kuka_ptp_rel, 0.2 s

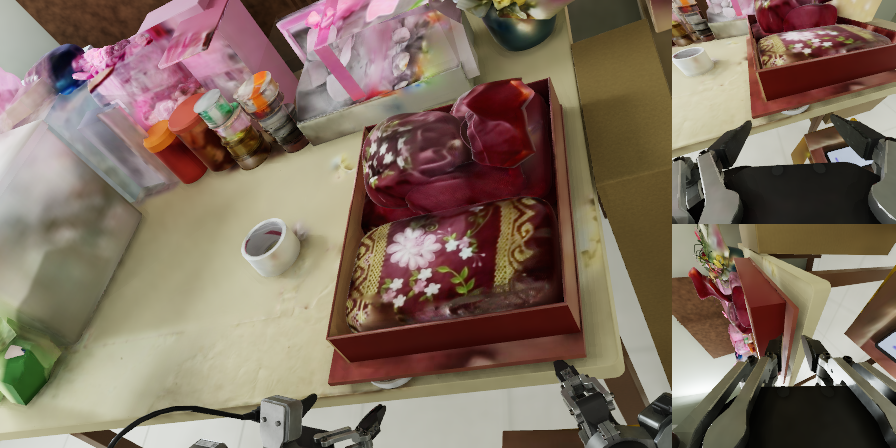R joints -91 73 23 129 107 -3 31, 427 -102 42, 82 39 -42, -43 -6 -90, 29. L joints 74 -36 -5 -135 -58 28 -39, 426 161 52, 79 -20 -58, -24 -97 0, 100. Camera 91 -242 705, 63 46 -63, 12 -86 -50

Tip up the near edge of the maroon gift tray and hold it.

R: PTP_REL {A1 0.17, A2 -0.56, A3 -0.93, A4 -0.46, A5 1.54, A6 1.65, A7 -0.73}
R: GRIP(28.0)
L: PTP_REL {A1 -1.21, A2 1.39, A3 1.55, A4 0.00, A5 -0.96, A6 -1.15, A7 -0.80}
